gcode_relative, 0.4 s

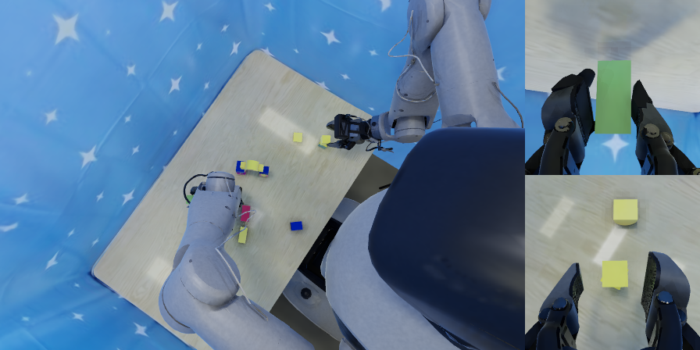R 245 -282 96, 65 41 -64, 53 -85 0, 55. L 486 140 54, 35 23 -91, -53 85 1, 29. Camera 260 88 1032, 10 -14 -98, -82 -57 0

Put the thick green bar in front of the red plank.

T1 G91 G1 X0.0 Y0.0 Z0.0 A0.0 B0.0 C0.0 S53.9
T2 G91 G1 X-20.5 Y-20.2 Z9.8 A-11.7 B16.8 C13.0 S17.9
